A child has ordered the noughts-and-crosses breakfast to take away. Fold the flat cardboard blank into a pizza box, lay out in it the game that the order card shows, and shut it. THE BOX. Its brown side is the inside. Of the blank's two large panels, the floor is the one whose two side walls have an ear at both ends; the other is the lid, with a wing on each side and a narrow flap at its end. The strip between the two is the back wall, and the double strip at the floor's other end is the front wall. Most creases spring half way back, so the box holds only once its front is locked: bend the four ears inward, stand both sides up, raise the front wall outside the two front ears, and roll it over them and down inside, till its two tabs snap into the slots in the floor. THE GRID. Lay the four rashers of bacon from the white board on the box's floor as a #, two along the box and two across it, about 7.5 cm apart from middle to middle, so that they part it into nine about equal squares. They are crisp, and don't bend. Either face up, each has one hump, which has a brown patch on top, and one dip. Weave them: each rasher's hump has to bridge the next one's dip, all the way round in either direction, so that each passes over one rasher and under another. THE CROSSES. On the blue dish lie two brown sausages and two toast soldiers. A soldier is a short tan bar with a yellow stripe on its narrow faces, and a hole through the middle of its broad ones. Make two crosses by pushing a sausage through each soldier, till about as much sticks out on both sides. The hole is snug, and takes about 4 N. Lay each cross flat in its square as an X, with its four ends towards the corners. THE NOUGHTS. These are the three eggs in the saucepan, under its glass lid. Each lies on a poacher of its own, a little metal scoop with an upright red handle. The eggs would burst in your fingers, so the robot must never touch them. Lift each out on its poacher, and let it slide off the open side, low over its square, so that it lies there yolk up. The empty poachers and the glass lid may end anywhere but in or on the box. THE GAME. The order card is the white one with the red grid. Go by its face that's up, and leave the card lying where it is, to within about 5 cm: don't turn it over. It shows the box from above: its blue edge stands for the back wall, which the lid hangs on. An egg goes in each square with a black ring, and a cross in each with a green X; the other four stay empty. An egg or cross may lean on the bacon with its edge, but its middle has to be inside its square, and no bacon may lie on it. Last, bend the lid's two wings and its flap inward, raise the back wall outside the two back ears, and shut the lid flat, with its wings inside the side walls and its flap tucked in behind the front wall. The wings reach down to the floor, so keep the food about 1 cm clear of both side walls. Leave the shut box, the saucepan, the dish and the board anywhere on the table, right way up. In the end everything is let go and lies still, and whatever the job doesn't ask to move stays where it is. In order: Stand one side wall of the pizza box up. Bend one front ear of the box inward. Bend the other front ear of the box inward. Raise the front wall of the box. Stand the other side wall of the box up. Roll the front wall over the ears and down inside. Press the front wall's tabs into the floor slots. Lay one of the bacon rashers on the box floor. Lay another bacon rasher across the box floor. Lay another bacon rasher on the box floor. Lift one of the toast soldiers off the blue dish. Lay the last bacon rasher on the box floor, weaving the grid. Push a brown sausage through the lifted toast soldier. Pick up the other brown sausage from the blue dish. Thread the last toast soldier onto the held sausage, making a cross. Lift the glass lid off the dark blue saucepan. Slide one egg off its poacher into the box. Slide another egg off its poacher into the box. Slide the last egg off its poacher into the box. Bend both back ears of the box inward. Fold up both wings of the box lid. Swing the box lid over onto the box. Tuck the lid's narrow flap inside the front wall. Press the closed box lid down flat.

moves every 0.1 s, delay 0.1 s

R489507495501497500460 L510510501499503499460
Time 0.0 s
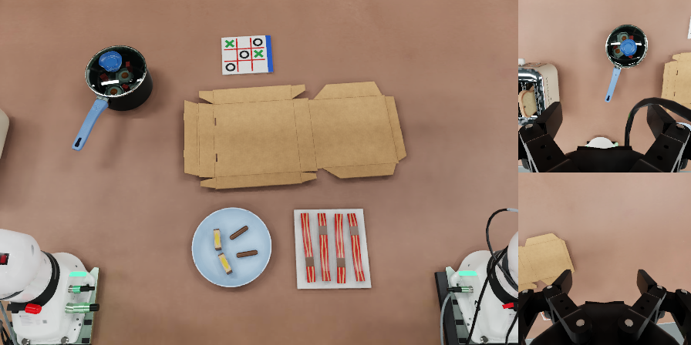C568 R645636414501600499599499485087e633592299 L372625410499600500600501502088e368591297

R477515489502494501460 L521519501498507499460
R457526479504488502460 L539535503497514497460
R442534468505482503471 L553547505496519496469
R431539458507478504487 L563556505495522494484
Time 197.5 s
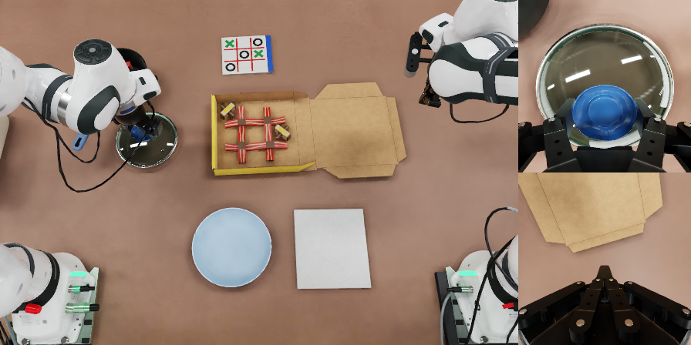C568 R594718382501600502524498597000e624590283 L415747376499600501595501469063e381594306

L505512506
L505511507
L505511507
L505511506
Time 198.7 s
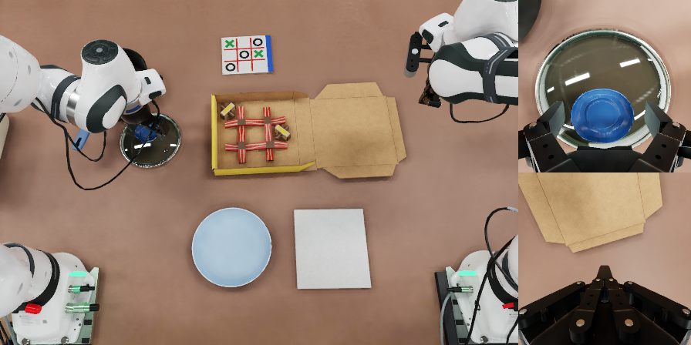C568 R594718382501600502524498597000e624590283 L417751378500600501595500469084e384596310

L496499496
L497499496
L498499495
L499499495
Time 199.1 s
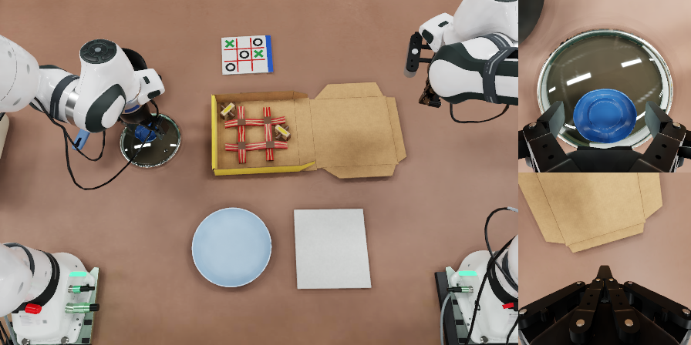C568 R594718382501600502524498597000e624590283 L416751379500600500595500469085e384596310

L499499496
L499498498
L499497499
L500497500
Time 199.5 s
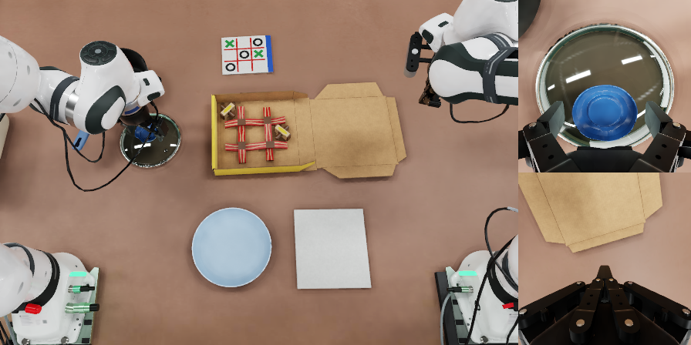C568 R594718382501600502524498597000e624590283 L416751377500600500595500469085e384596310

L500491500
L500486500
L499477499
L499470498
L494460502498504502460
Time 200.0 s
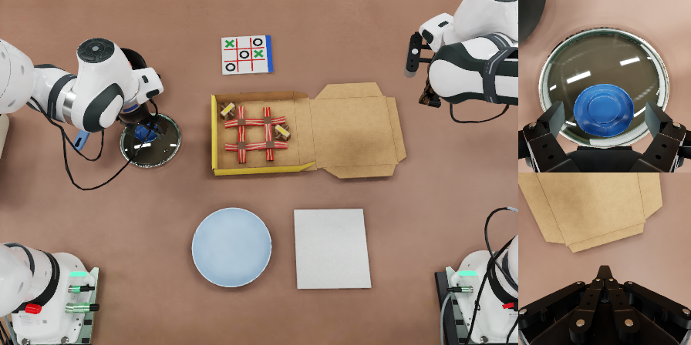C568 R594718382501600502524498597000e624590283 L416747378501600501595500469085e381595306

L490452507497507503460
L474457528496514505460
L461464549495519507468
L449478566494522508483
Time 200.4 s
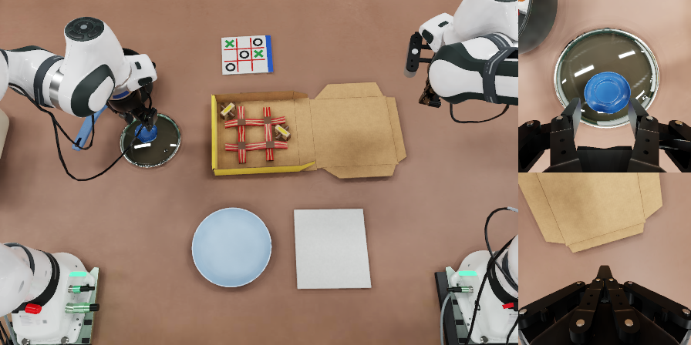C568 R594718382501600502524498597000e624590283 L414736380500600497592499461049e377592301

L443491575493523509492
L442502579492524510500
L444511581491524511500
L447519580491524511500
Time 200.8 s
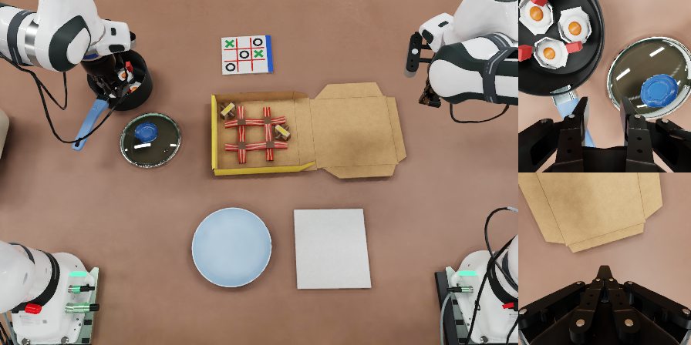C568 R594718382501600502524498597000e624590283 L398727397496600493580500440036e375594306

L450524578491523511500
L461532562492517510500
L471537546493512509500
L482531530495507507500
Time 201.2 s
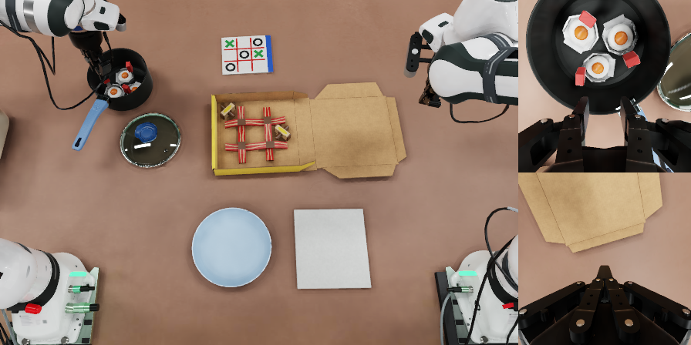C568 R594718382501600502524498597000e624590283 L385731414489599488566498425036e378600320

L489522520497505507500
L491512514498503506500
L491506512499502506500
L491504511499502506500
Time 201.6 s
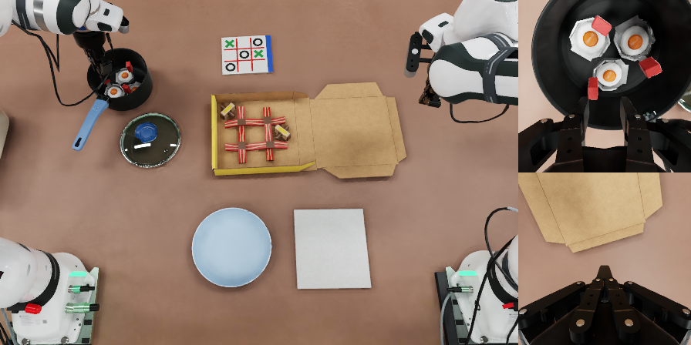C568 R594718382501600502524498597000e624590283 L384736418487598486563497423036e379605327

L491505510499502506500
L493506509499501505500
L496507507500500503500
L497507505
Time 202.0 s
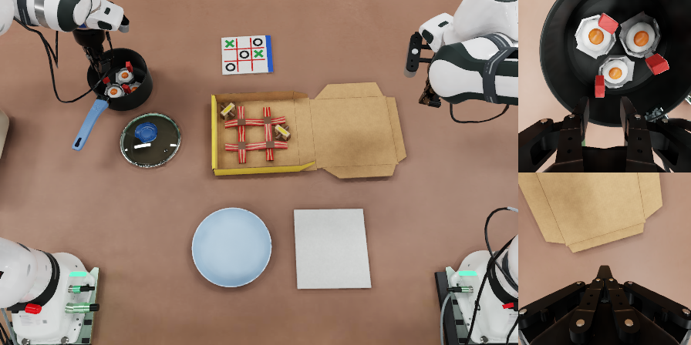C568 R594718382501600502524498597000e624590283 L382736420484598486561499421036e379606328

L498504502
hold
L500498500
L501497500
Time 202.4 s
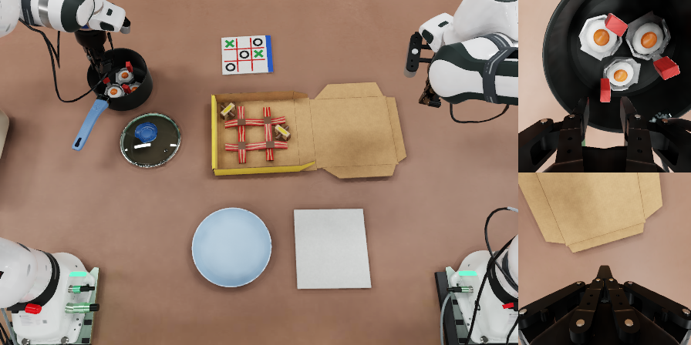C568 R594718382501600502524498597000e624590283 L382739421482597485562499421036e380608330

L502497499
L502497498
L501498498
L500498498
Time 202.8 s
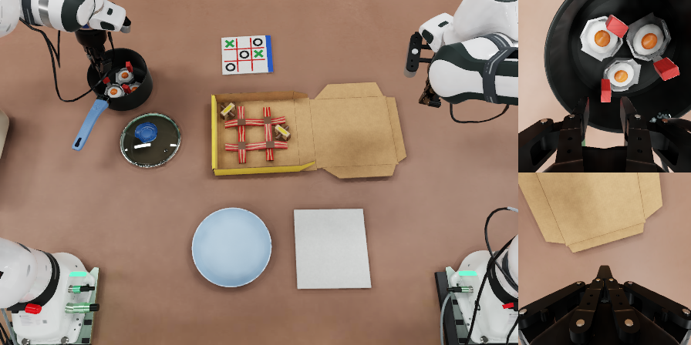C568 R594718382501600502524498597000e624590283 L382738421482597486562500422036e380607330

L500498498
L500498498
L500498498
L500498497
L500499497
L500500497
L500501497
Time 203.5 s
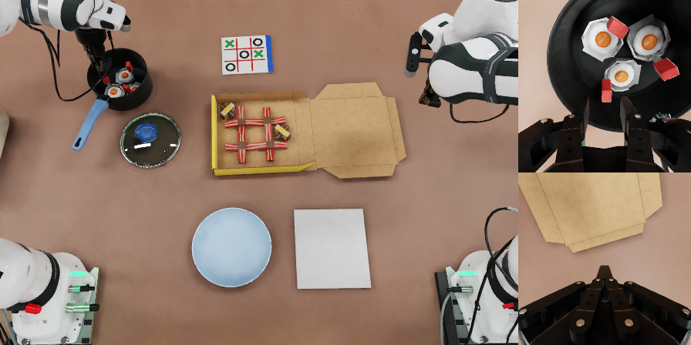C568 R594718382501600502524498597000e624590283 L382738421482597486562500422036e380607330

L500501497
hold
hold
hold
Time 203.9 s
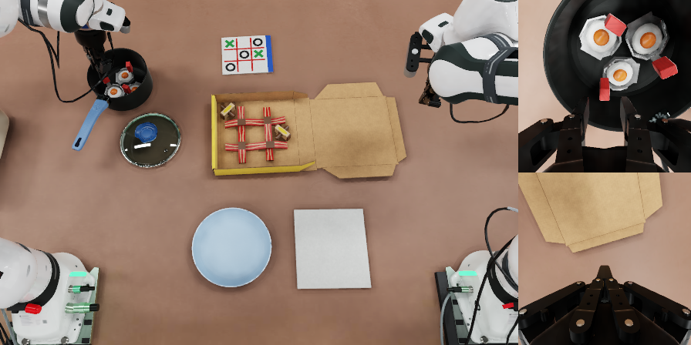C568 R594718382501600502524498597000e624590283 L382738420482597486562500422036e380607329

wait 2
L500509501
L500518500
L500522500
L500523501
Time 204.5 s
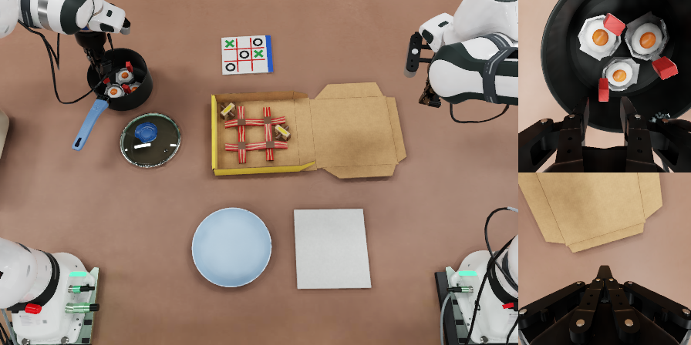C568 R594718382501600502524498597000e624590283 L382739420483598487562500421036e380607330

L500521503
L501519505
L501516506
L501514506
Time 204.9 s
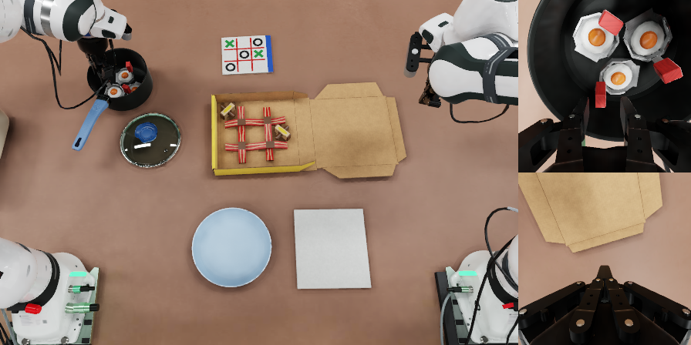C568 R594718382501600502524498597000e624590283 L382743419483598487562500421036e380608330

L501512506
L501510506
L501509506
L501509506
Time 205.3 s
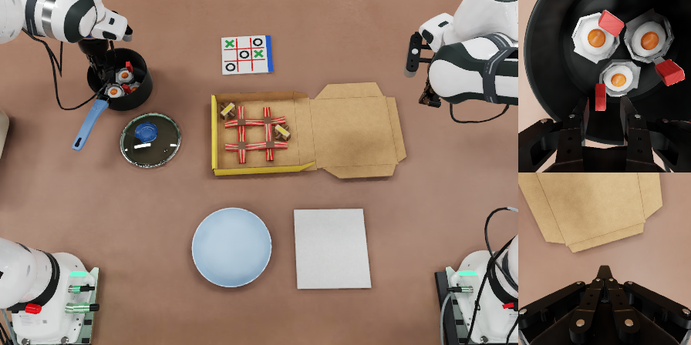C568 R594718382501600502524498597000e624590283 L382744419483598487562500421036e380608331

L501508506
L501506506
L501503506
L501501505
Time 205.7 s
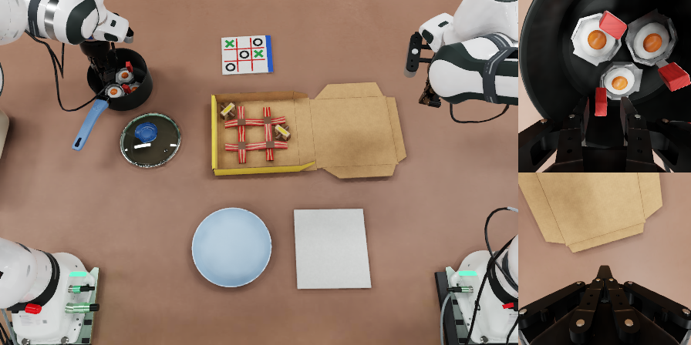C568 R594718382501600502524498597000e624590283 L382746420482597486562500421036e381610332

L501499503
hold
L499498498499499500464
L499498497499499500464
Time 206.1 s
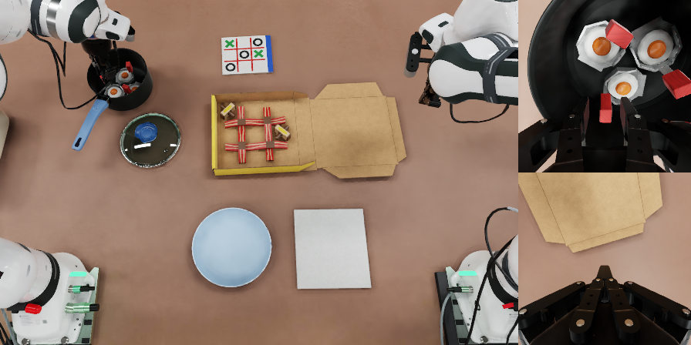C568 R594718382501600502524498597000e624590283 L382746421482598487562501421036e381610333

L499499497499500500465
L500499498499500500481
L500499498499500500488
L500499498499500500488
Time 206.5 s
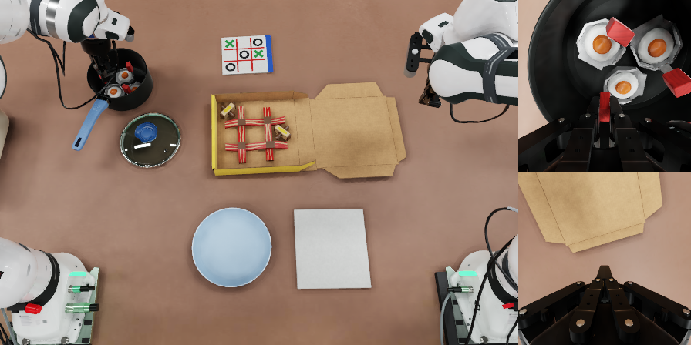C568 R594718382501600502524498597000e624590283 L382746421482597486562500422013e381610333

L500499499500500500488
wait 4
L501493500
L501488500
L500478500
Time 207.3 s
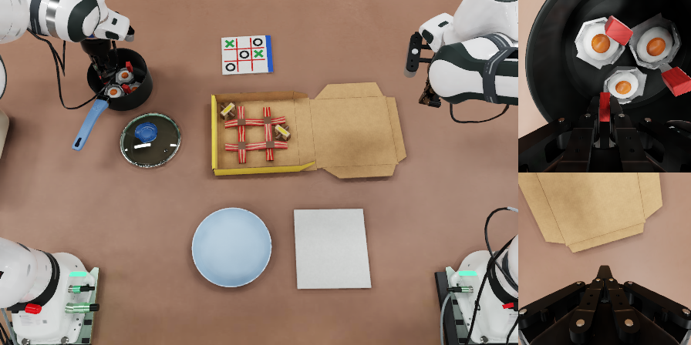C568 R594718382501600502524498597000e624590283 L382746421482597486562500422013e381610333

L500469498
L500455497
L500445496
L509438491500498499490
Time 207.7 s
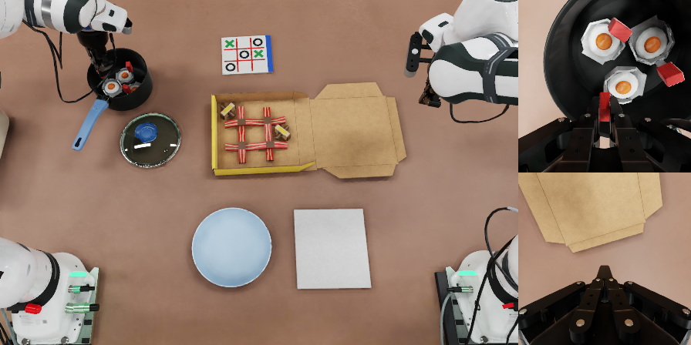C568 R594718382501600502524498597000e624590283 L382738422482597486563500422013e380608331

L519436486501496499490
L539455477501490499490
L556476469501485499490
L569495463501482499490
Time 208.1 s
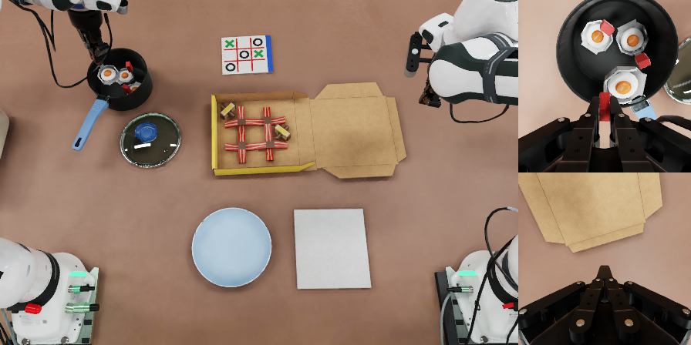C568 R594718382501600502524498597000e624590283 L388721419484598485568500426013e379602323

L574507459500480499490
L572510458500479499490
L569508459500479498490
L567505460501479498490
